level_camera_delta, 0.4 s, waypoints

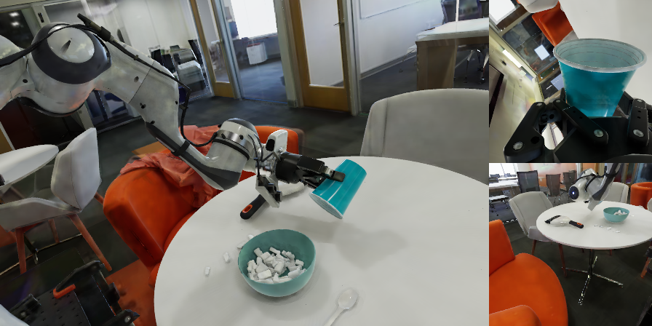R 150 389 643, 79 21 -58, 20 80 56, 75. Camera 535, -9 40 91, 98 22 0

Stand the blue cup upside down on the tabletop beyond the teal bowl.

R477498497533513472460
